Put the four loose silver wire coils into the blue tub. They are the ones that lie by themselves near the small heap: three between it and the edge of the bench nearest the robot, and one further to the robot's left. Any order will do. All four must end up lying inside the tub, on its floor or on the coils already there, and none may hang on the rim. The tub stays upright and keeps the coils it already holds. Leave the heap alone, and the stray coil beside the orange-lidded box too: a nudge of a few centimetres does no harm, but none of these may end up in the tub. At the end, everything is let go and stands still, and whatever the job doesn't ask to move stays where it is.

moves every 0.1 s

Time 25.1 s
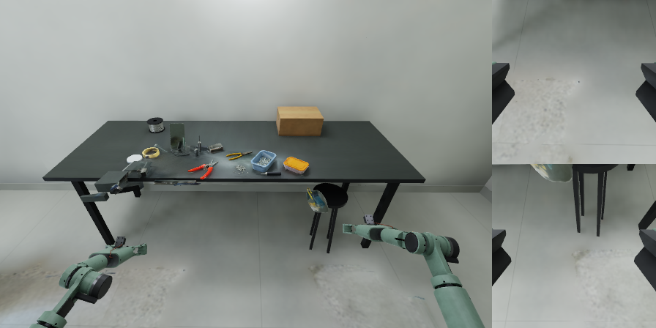C535 R609685410498569573600502500077e615639273 L387697394500567574600499501077e385641253 E500536

R500493498496498499500
R501485499491495498500 L497498503
R501473492483490495500 L497497503
R501462484477487494500 L497497502
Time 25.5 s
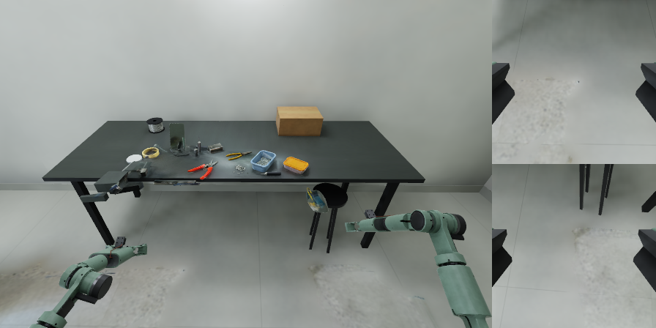C535 R608679405495583556599499511077e619635285 L387697394500567574600499501077e385641253 E500536

R503456477473485493500 L497498502
R503454471470483492500 L498499502
R503459470471484492500 L499499501
R502461474474486493500
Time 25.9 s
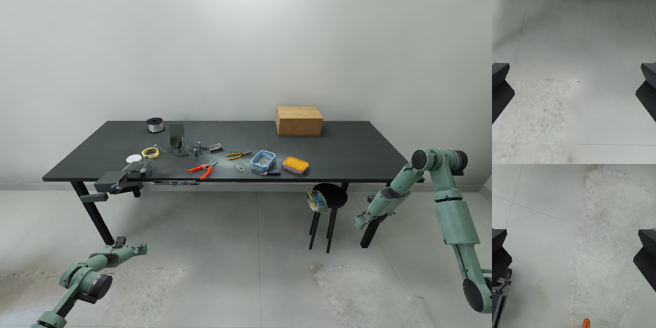C535 R608664394495598520594498534077e624620312 L387697394500567574600499501077e385641253 E500536

R502471482482491495500
R502482488489495497500
R502491496495498498500
R502495502
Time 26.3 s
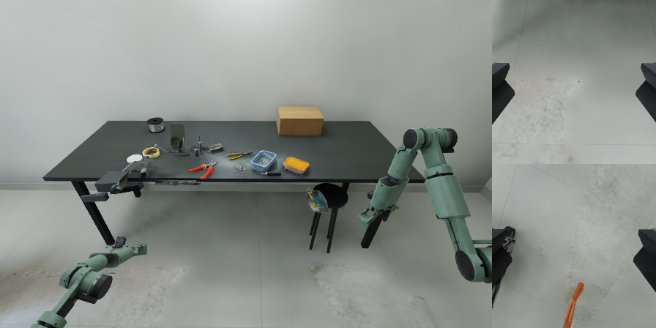C535 R608656386498600499590502544077e623611323 L387697394500567574600499501077e385641253 E500536

R502498502
R502498501
R502498501
R502498502
R502499501
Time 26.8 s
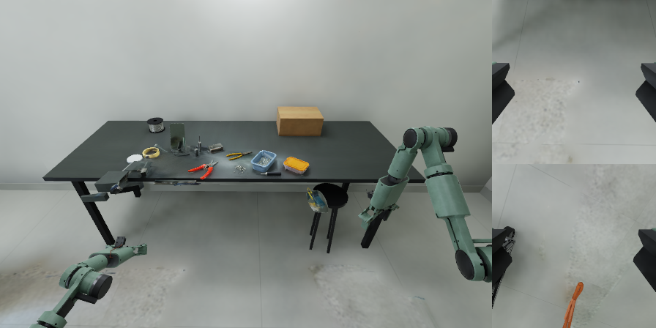C535 R608656387499600499590502544077e623611323 L387697394500567574600499501077e385641253 E500536

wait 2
B505499506
B510498511
B515498516
B518497518
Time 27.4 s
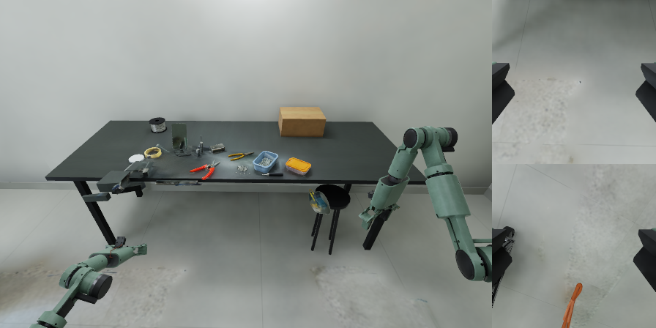C535 R610662384499600499590501543077e624617320 L389703394501567574600499499077e385648253 E500536

B519497520
B519496521
B519496521
B519496521
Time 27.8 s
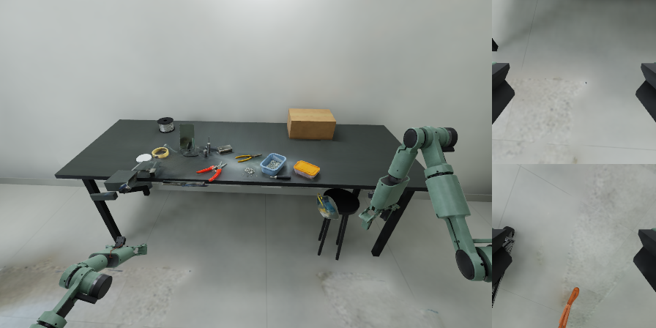C535 R608663385499600499590501543077e623617321 L387704393501567574600499500077e384648253 E500536

B519496521
B519496521
B519496521
B520496521
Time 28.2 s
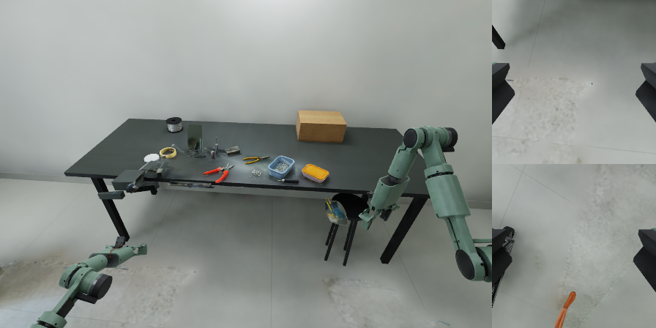C534 R608656384499600499591501541077e621611320 L387697397502567574600499498077e382642257 E500536

B520496521
B520496521
B519496521
B519497521
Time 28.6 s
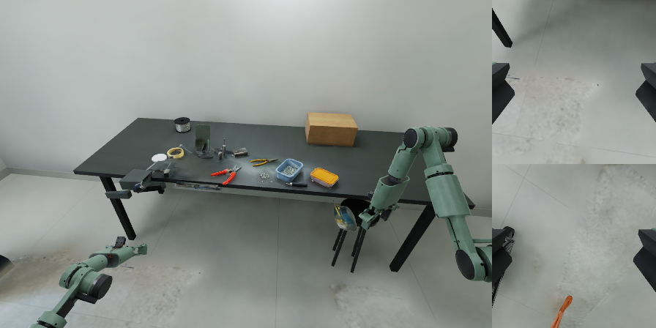C535 R604662389499600499590501543077e618617326 L382703398501567574600499500077e380648257 E500536

B519497521
B519497521
B519496521
B519496521
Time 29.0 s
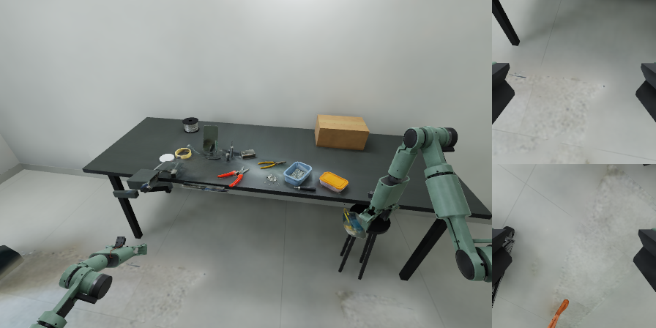C536 R607666382499600499590501543077e621621319 L386707392501567574600499500077e383651251 E500536

B519496521
B519496521
B520496521
B520497521
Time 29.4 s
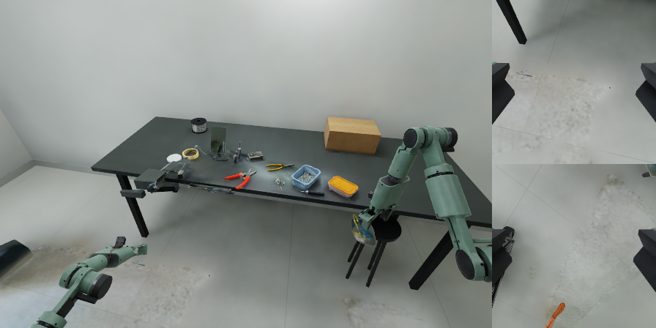C535 R609661386499600499590501543077e623615322 L388701396501567574600499499077e384646255 E500536

B520497521
B519497521
B519497521
B519497521
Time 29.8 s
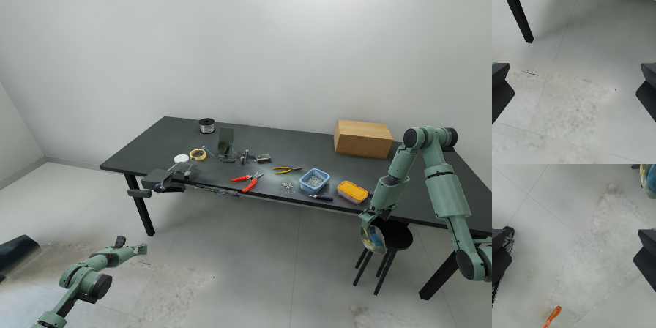C536 R611662386499600499590501543077e625616323 L390702395501567574600499500077e387647255 E500536

B519498521
B520498521
B520498521
B520498521
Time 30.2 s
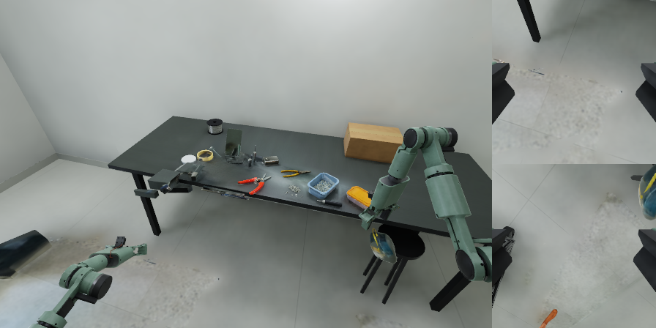C535 R609660389499600499590501543077e623614325 L388700398501567574600499500077e385645257 E500536

B520498521
B520498521
B520498521
B520498521
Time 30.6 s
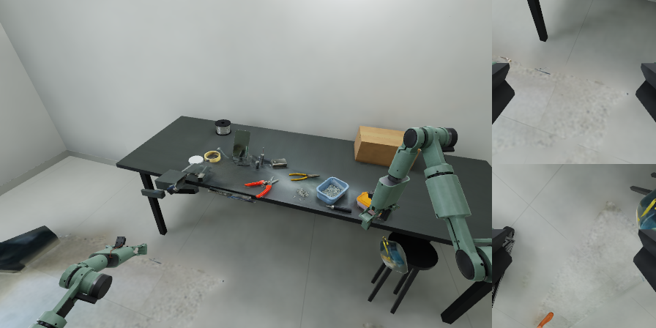C535 R610660387499600499590501543077e625615323 L389701395501567574600499500077e386646255 E500536

B519498521
B519498521
B519498521
B520498521
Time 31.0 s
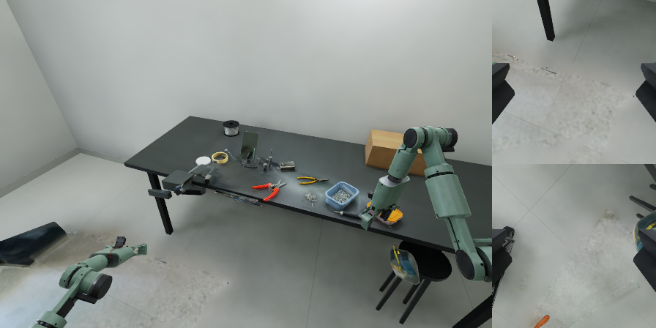C535 R607661386499600499591501542077e621616322 L386702397502567574600499499077e381646257 E500536

B520498521
B520498521
B520498521
B520498521
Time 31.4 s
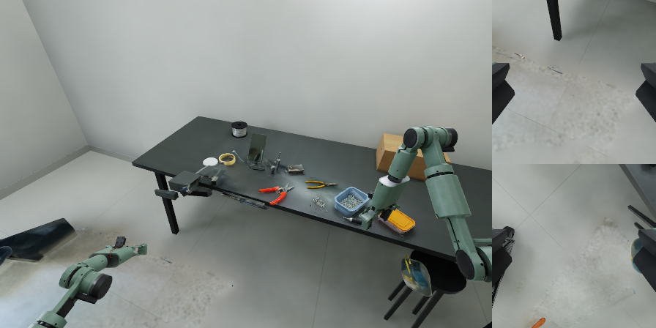C536 R609668385499600499590501544077e624622322 L388708392500567574600499501077e386653251 E500536

B519498521
B519498521
B519498521
B520497521
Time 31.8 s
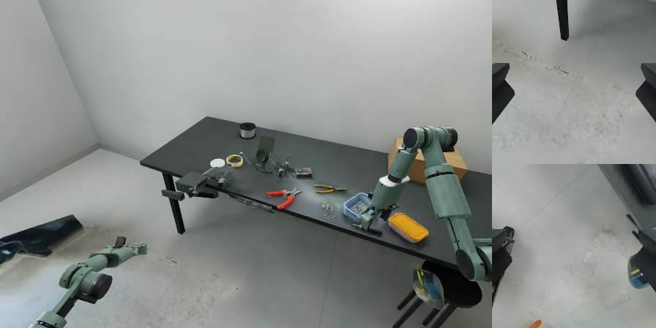C536 R608663385499600499590501543077e622617321 L387703393501567574600499500077e384648252 E500536

B520497521
B520497521
B520498521
B520498521
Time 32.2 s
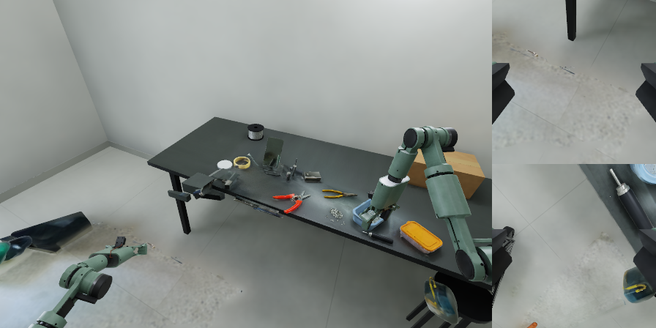C535 R608660387499600499590501543077e622615323 L387701398501567574600499499077e383645257 E500536

B520498521
B520498521
B520498521
B520498521
